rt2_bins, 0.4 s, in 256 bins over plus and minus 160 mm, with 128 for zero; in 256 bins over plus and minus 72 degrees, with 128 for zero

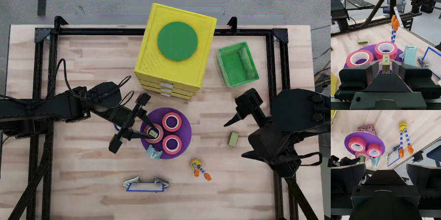R -34 -177 265, -29 53 -80, -87 -49 -1, 78. L -24 36 148, -48 -81 -35, -86 51 0, 25. Camera 1 3 699, 8 -2 -100, 0 -100 2

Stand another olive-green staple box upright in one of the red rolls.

0 128 128 128 128 128 128 0 132 135 131 128 128 128 173
